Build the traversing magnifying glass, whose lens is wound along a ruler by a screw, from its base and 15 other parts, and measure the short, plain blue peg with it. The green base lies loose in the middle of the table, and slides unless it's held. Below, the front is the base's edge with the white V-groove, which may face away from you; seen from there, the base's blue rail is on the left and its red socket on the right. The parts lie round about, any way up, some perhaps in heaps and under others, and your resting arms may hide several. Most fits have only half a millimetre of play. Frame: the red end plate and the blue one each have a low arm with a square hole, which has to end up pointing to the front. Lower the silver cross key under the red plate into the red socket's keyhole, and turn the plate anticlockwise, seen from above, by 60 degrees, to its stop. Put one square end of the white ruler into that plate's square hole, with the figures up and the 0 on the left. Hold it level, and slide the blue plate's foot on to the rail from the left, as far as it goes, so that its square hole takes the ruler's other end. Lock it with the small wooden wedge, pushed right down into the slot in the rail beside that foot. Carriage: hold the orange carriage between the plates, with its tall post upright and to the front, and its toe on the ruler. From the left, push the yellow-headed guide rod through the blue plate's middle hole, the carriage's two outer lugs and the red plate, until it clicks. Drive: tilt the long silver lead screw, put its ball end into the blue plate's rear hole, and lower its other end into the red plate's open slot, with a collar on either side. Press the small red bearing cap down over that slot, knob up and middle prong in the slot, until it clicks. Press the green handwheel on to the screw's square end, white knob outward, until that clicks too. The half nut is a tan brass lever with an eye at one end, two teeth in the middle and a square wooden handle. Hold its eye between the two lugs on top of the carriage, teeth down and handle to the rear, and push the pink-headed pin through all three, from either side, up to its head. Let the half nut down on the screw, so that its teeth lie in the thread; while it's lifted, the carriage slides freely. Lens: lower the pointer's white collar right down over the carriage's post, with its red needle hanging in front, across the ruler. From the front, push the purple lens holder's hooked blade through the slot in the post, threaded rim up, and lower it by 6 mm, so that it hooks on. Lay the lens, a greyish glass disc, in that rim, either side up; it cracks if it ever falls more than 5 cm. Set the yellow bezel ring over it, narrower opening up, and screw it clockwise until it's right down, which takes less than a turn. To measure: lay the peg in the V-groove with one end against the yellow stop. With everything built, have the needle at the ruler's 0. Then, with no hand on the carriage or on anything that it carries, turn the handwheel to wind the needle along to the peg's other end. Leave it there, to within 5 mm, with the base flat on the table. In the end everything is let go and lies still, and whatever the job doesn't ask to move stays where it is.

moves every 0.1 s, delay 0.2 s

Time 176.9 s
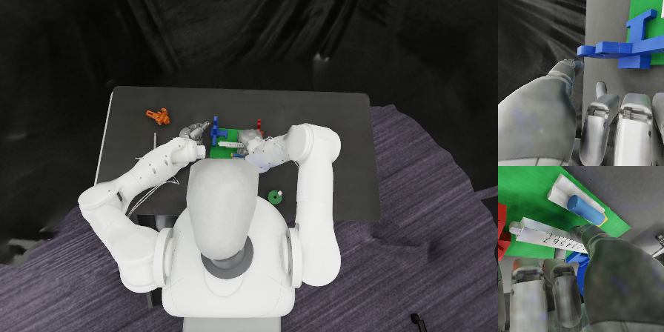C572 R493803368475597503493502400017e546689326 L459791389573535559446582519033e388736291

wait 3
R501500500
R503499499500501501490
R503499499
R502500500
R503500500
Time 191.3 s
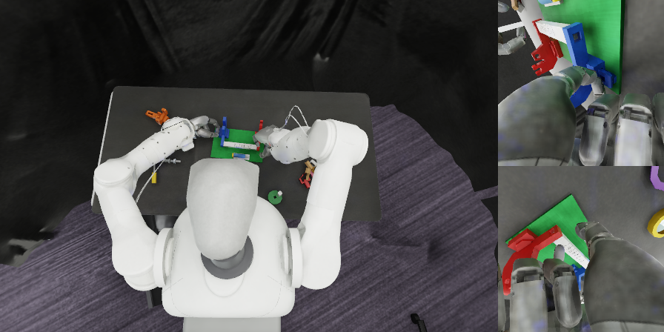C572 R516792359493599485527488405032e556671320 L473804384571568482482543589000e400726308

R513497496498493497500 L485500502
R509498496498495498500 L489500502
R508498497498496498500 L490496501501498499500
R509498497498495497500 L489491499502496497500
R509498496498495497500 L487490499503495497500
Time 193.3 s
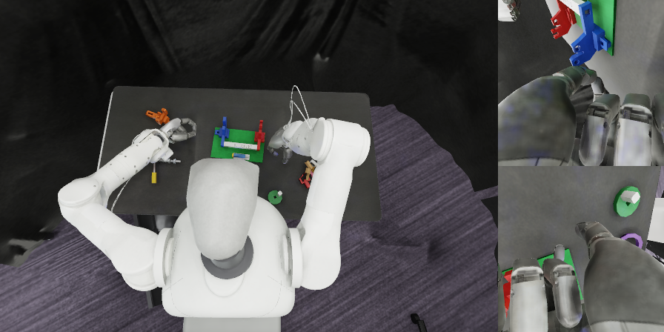C572 R536790350520594472557466426032e555665318 L450789381584553507469538587000e380722291

R509501496497495498500 L487492499503495497500
R509501497497495497500 L487491498502495497500
R510501496498495497500 L487491498502495497500
R510501496498495498500 L487491499503495497500
R509502496498494498500 L487491499503495497500
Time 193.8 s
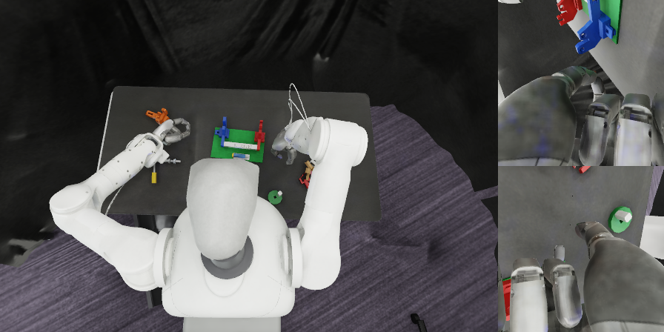C572 R541790348527591470562460433032e554666318 L444785380587547517464536586000e376720285

R508502496498495497500 L488491499502495497500
R509501496498495497500 L488491498502495497500
R510501496498495498500e506502500 L488491498503495497500
R509501496498495498500e508502500 L487491499503495497500
R509502496498495497500 L487491499502495497500
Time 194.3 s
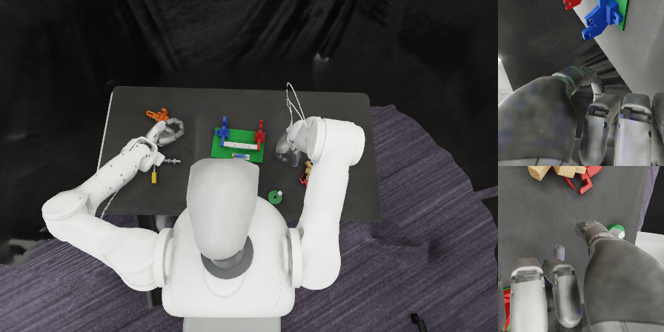C572 R546791346534589470566454441032e553666318 L439780379588541526459535584000e373719280

R509502496498495497500 L487491498502495497500
R509501496498495498500 L488491498503496497500
R509501497498495498500 L488491498503496497500
R509501497498495497500 L487491498502495497500
R509501496498494497500 L487492499502495497500
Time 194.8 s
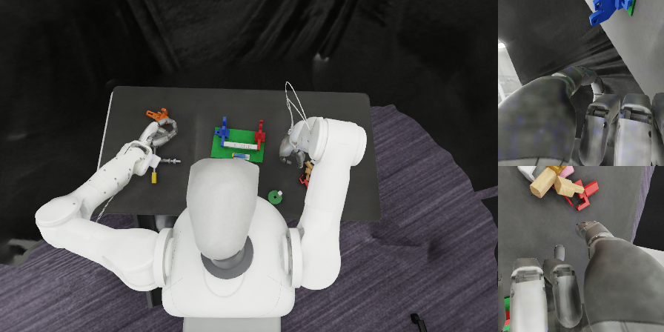C572 R551791344541586470570449449032e554667319 L433775378588534534455535582000e371717276

R509502496498495498500e506503500 L488492499503495497500
R508502496498496498500e508503500 L489492498502495497500
R507501497498496498500 L490493499502496498500
R506501498498496498500 L491494500502497499500
R505501497498497499500 L492494499501497498500
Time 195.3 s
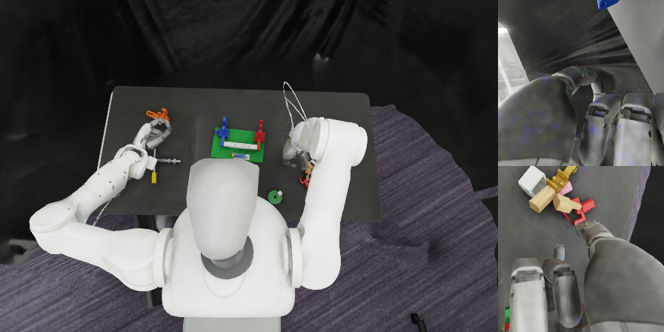C572 R556792342547583471572445457032e555668319 L428771378587527542450535579000e369716272

R505501497499497499500 L492495499501497498500
R505500498499497498500 L493495499502497499500
R504500498 L494495499502497499500
R504501498499498499500 L494496500
R504501499 L494497500501498499500
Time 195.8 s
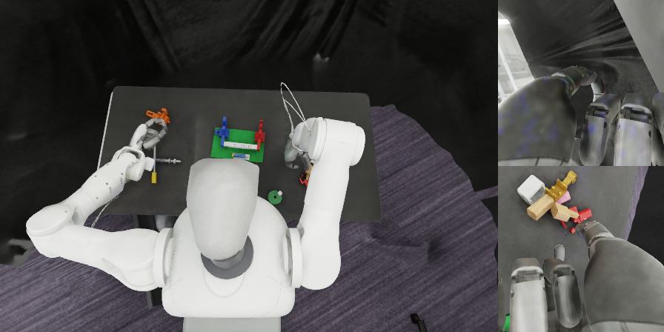C572 R558792340551581472572442463032e554668319 L424768377585523547448535578000e368714270

R503500499499498499500e505501500 L494497500
R503500498 L495497500501498499500
R503501498499498499500 L495496500
R503501499 L496497500
R502500499 L496498500501498499500
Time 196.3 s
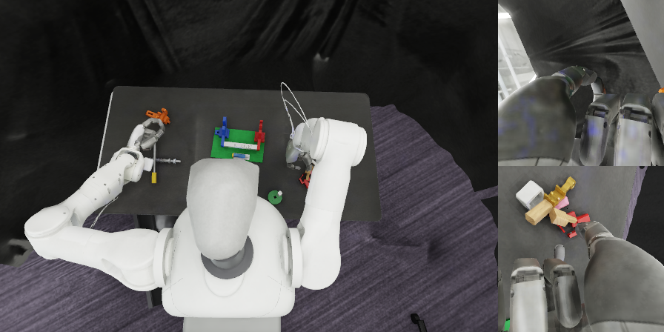C572 R560792340553580473572440466032e555669319 L422766377585520549447535577000e368714269

R502500499500499500500 L496498500
R502500499499498499500 L496498500
R503500499 L496497500501499500500
R503501499 L496497500501498499500
R502501499500499500500 L496497500
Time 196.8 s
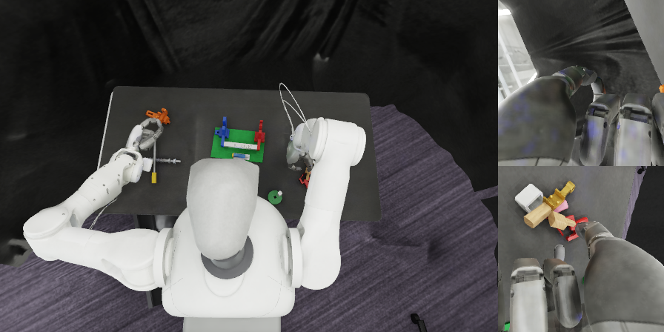C572 R561792339555579473573439468032e555669319 L421765376584519551446535576000e367713268

R502500499500498499500 L496497500
R502500499 L495498500501498500500
R502500499499499499500 L495498500
R502500499 L497498500
L498499500
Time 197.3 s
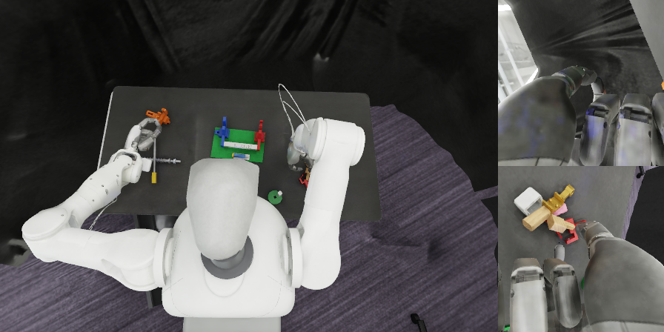C572 R562793339556578474573438470032e554669320 L419764376583517553445535576000e367713267

hold
L498499501
L498499501
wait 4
R502504501501500502500
R503507502501500504500
R503508502501500504500
R503507501501500504500
R503506501501501503500
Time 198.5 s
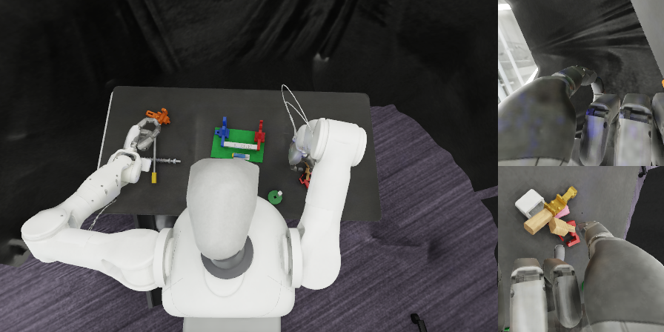C572 R563795339554580475575440470032e556671320 L419764376583517553444535575000e367713267

R502504501
R501504501501500502500
R502504501501500503500
R502504501501500503500
R501504501
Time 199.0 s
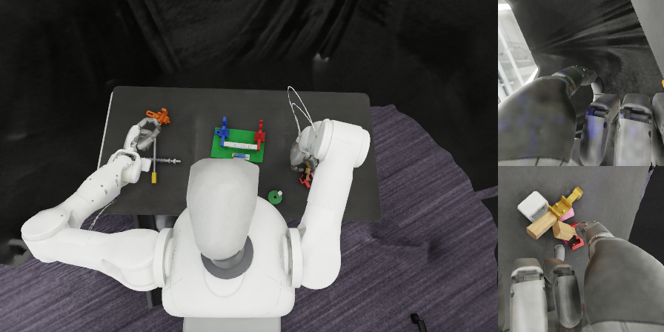C572 R565797339550583476577445469032e559673320 L419764376583517553444535575000e367713267

R501504501501500502500
R501503501
R502503501500501502500
R501503501
R501503501501500502500
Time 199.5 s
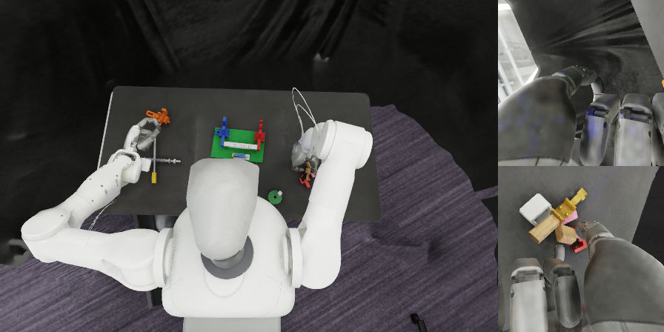C572 R566799340547585477579448468032e561674320 L419764376583517553444535575000e367713267

R501502501
R501502500
R501503501
R501503501
hold
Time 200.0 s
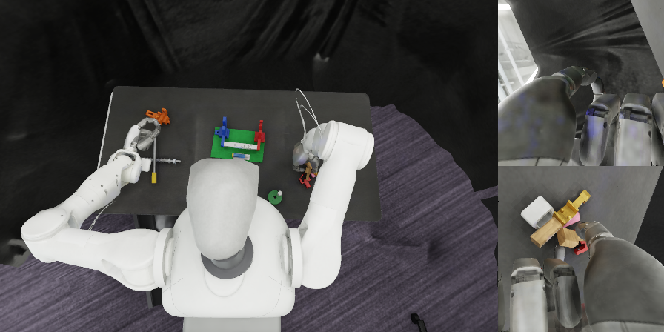C572 R566801340545586477580450468032e562676320 L419764376583517553444535575000e367713267

R500502501
R501503501
R501502500
hold
hold
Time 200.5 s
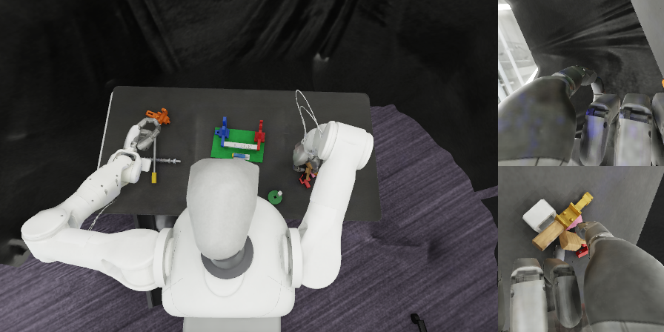C572 R567802340545586477580450468032e562677320 L419764376583517553444535575000e367713267

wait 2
R500500500500500501467
R500500500500500501467
R500500500500500500491
R500500500500500500491
R500500500500500500491
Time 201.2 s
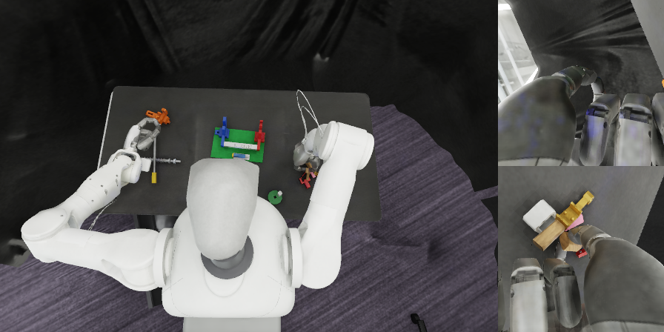C572 R567802340544587477580450467012e563677320 L419764376583517553444535575000e367713267

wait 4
R498494498
R496489496
R497491498
R498491498
R497489497
R497491497
